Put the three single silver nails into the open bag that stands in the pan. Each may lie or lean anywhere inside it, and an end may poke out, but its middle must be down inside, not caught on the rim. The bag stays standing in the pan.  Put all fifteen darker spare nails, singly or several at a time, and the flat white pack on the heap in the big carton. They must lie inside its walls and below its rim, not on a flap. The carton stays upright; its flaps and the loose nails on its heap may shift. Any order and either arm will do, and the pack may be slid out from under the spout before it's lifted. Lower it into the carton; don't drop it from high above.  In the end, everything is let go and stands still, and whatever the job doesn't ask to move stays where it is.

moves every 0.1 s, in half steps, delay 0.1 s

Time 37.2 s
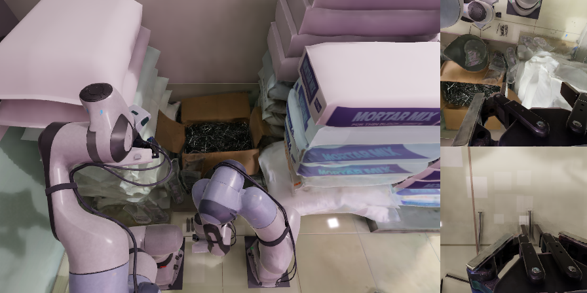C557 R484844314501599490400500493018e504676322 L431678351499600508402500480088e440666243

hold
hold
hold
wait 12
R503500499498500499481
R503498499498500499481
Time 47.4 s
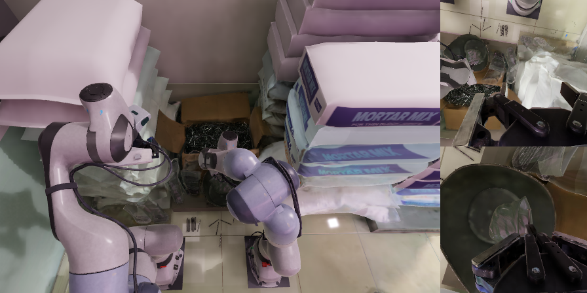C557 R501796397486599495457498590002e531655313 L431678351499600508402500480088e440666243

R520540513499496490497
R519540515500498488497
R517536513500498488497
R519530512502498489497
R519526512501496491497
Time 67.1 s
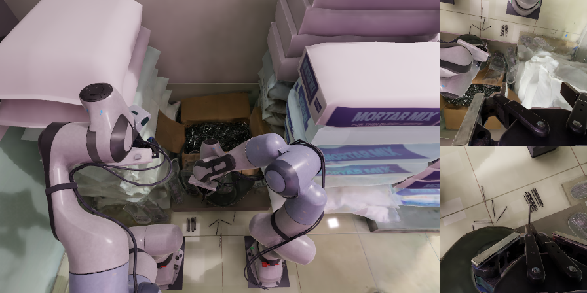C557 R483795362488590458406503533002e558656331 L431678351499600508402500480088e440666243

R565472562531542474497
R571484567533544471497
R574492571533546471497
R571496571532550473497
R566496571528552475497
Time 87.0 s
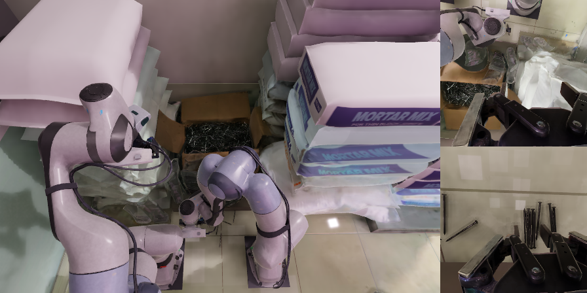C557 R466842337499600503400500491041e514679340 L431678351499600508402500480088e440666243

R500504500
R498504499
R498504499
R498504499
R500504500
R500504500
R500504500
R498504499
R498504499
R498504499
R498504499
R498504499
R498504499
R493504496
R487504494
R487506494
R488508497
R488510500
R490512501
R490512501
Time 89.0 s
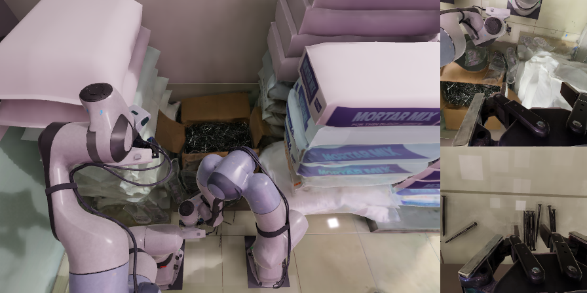C557 R465843336500600503400500491041e514679340 L431678351499600508402500480088e440666243

R492512502
R492510502
R492508505
R492506505
R494506506
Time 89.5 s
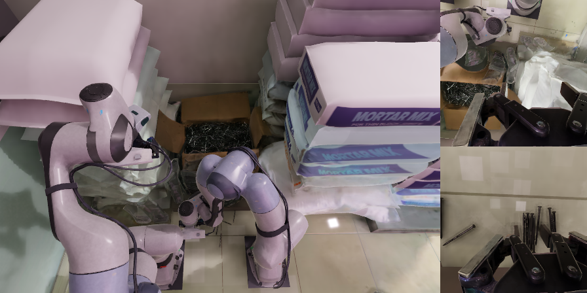C557 R465844335500600502400500491041e513681341 L431678351499600508402500480088e440666243

R494504506
R494504506
R494504506
R495504504
hold
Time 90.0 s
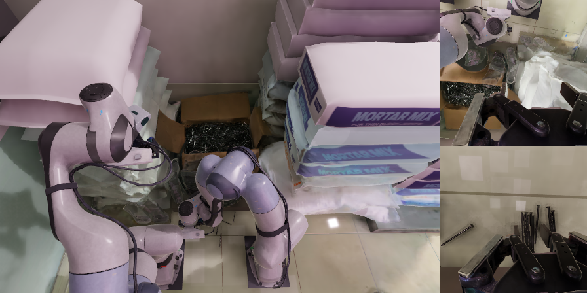C557 R464845336500600503400500491041e512681341 L431678351499600508402500480088e440666243

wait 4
R501498498
R501496498
R501496498
R501494498
R501494498
R501494498
R501494498
R501494498
R501494498
R501494498
R501494498
R501494498
R501494498
R501494498
R501494498
R503494499
R502494501
R503494502
R503496502
R503496499
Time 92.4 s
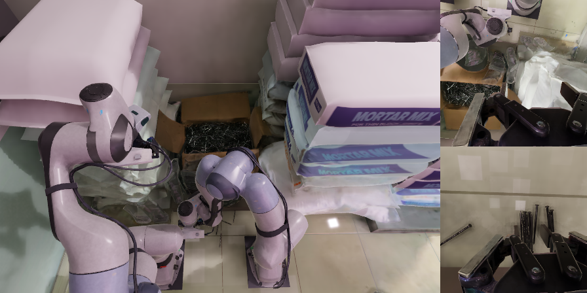C557 R464845336499600503400500491041e512681341 L431678351499600508402500480088e440666243

R503496499
R504496498
R501498498
hold
hold
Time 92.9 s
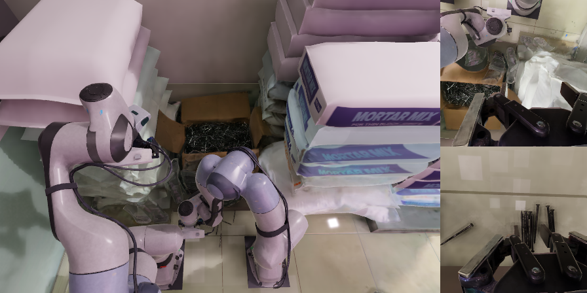C557 R464844336500600503400500491041e513681341 L431678351499600508402500480088e440666243

R500500500501498498486
R500500500501498498486
R500500500501500498487
hold
hold
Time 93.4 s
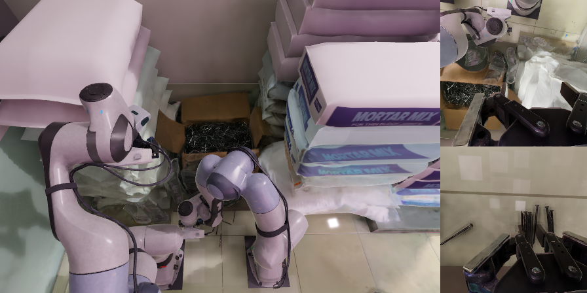C557 R464844336500600503400500491027e513681341 L431678351499600508402500480088e440666243

hold
hold
hold
hold
hold
R501502503
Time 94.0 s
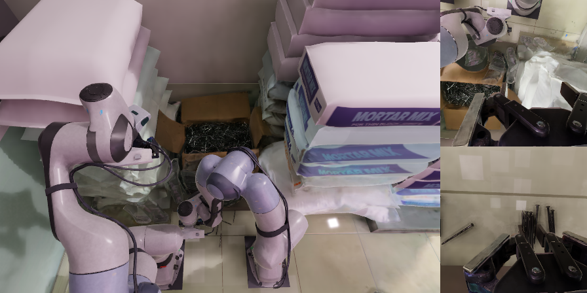C557 R464844336500600503400501491027e513680341 L431678351499600508402500480088e440666243

R501504503
R501506503
R501508503
R501508503
R501510503
R501510503
R501510503
R501510503
R501510503
R501510503
R500508500
R498508499
R496508495
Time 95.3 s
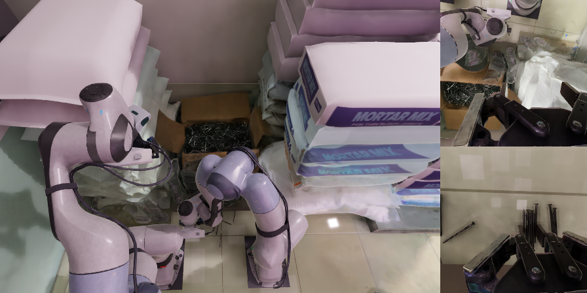C557 R465844337501600504400501491027e513680341 L431678351499600508402500480088e440666243

R495508497
R495506497
R494506498
R494506498
R494506498499500502473
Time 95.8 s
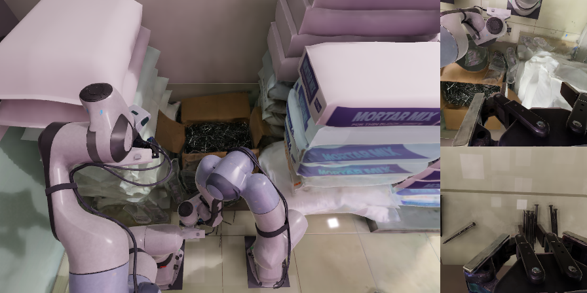C557 R465845336501600504400501491027e512681340 L431678351499600508402500480088e440666243

R496506500499500502473
R497506501499500502475
R500506500498500499479
R503506499498500499479
R503506499498500499479
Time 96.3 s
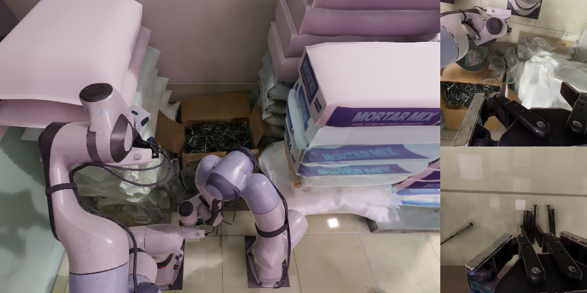C557 R464845336499600504400500491021e513680340 L431678351499600508402500480088e440666243

R503506499
R503506499
R503506499
R503506499
R503506499
R503506499
R503490499
R503474499
R502432497
R503392495
R511366498
R527354506505498496490
R541384507508496495490
R548420507507496493490
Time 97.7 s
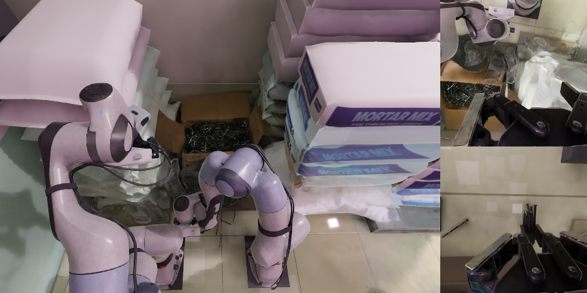C557 R458832335497600500400497492021e520674340 L431678351499600508402500480088e440666243

R547454504507498493490
R540472500504498493490
R533478500502498494490
R529478502503500495490
R525476506
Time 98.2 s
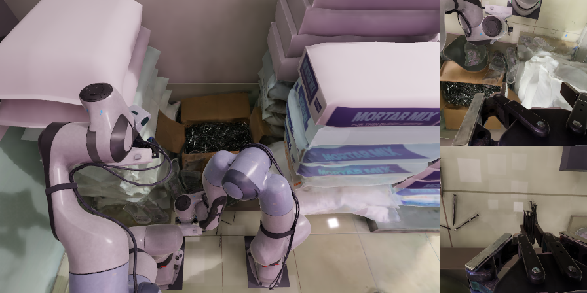C557 R462827334498600501400498491021e525668336 L431678351499600508402500480088e440666243

R515476510
R509480508
R501486506
R498496503
R496502500
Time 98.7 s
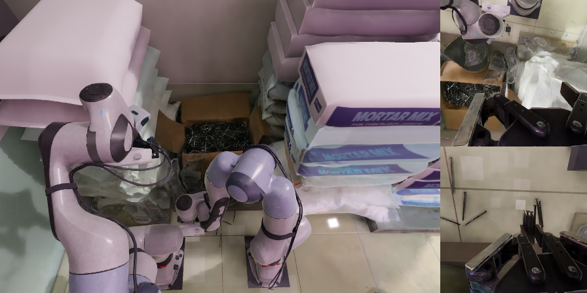C557 R465823335500600503400500491021e528664333 L431678351499600508402500480088e440666243

R496506500
R496508500
R496508500
R496508500
R496508500
R496508500
R496508500
R496508500
R496506500
R496506500
R494504501
R494502501
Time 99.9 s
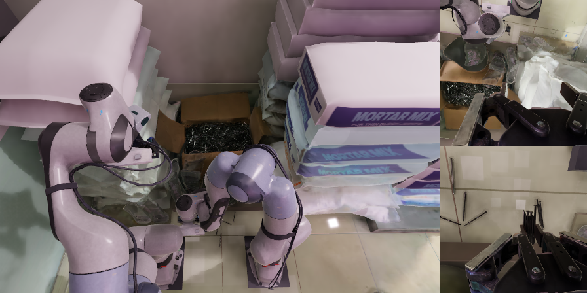C557 R465823335500600503400500491021e528664333 L431678351499600508402500480088e440666243

R494500501
hold
hold
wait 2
R518476516493498500490
R536450533484498499490
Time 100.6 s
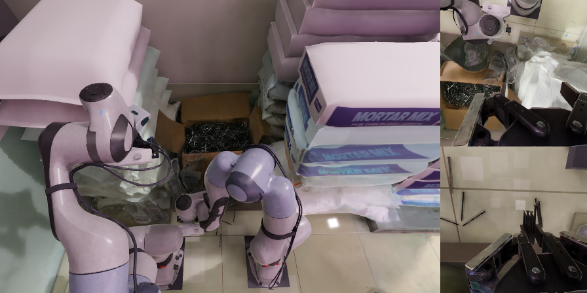C557 R464824336500600502400500491021e529665334 L431678351499600508402500480088e440666243

R560422555477500499490
R580404568478500498490
R579418555488500497490
R588418556490498494490
R590418552487498491490
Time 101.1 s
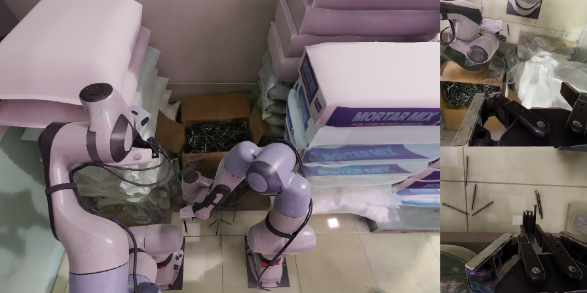C557 R469812346497599484400495492021e545660337 L431678351499600508402500480088e440666243

R589412569482498491490
R590412590480498490490
R575426598489500491490e518474445
R554436591495500492490e500480455
R538446581502500494490
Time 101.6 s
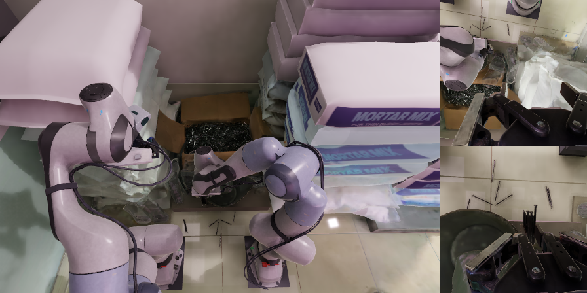C557 R483797361497595470401494492021e558655330 L431678351499600508402500480088e440666243

R533452578508498491490
R533458583514498490490
R536460589516500489490
R536466596516500489490
R535470601517498487490
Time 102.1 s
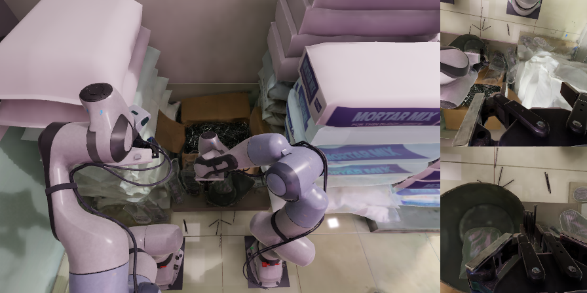C557 R485790376495596472401493492021e559655330 L431678351499600508402500480088e440666243

R531472600517498487490
R522476599515498491490
R513478596514498492490
R508482595512500493490e501518536
R504484595510500495490
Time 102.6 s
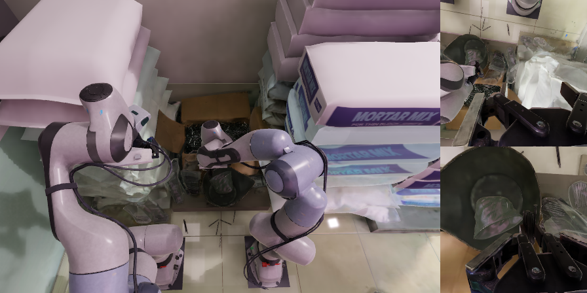C557 R490785395498599483401497490021e560656332 L431678351499600508402500480088e440666243

R503486596509502496490
R504486595509502496490
R504488598509502496490
R505488600508502495490
R503488599508502495490
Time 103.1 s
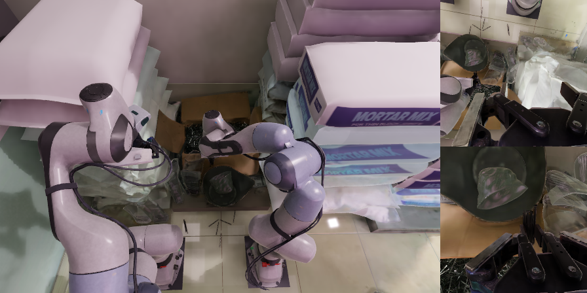C557 R491782412498600491401497489021e561660339 L431678351499600508402500480088e440666243

R500488600509504496490
R499488602510504495490
R502488601510504495490
R502498601510504495490
R503508604512504496490
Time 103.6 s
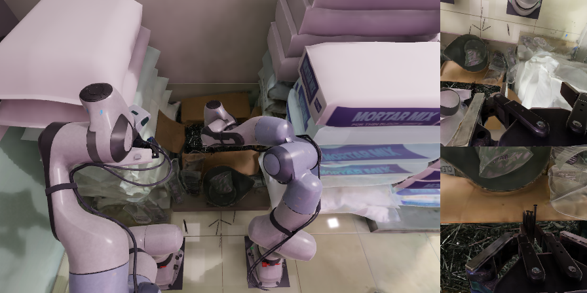C557 R492780430498600497401497489021e562665346 L431678351499600508402500480088e440666243

R502516601512504496490e483548553
R500538593508504495490e480554558
R500500500500500500490
R500500500
R497494482
